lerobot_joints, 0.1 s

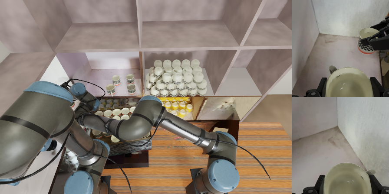R joints -27 -163 -31 -32 89 2, 593 566 81, 35 62 -71, 87 -49 0, 68. L joints -15 -93 -141 -15 47 61, 416 626 142, 75 6 -66, 9 -100 0, 67. Camera -124 11 942, 63 -2 -78, -7 -100 -3
{"right_j1.pos": -26.6, "right_j2.pos": -163.4, "right_j3.pos": -30.7, "right_j4.pos": -32.2, "right_j5.pos": 88.8, "right_j6.pos": 1.9, "right_grip.pos": 77, "left_j1.pos": -15.3, "left_j2.pos": -93.4, "left_j3.pos": -140.6, "left_j4.pos": -14.5, "left_j5.pos": 47.0, "left_j6.pos": 60.6, "left_grip.pos": 77}

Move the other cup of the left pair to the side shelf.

{"right_j1.pos": -26.4, "right_j2.pos": -165.4, "right_j3.pos": -28.7, "right_j4.pos": -32.2, "right_j5.pos": 88.1, "right_j6.pos": 2.6, "right_grip.pos": 34, "left_j1.pos": -15.3, "left_j2.pos": -93.4, "left_j3.pos": -140.6, "left_j4.pos": -14.5, "left_j5.pos": 47.0, "left_j6.pos": 60.6, "left_grip.pos": 35}
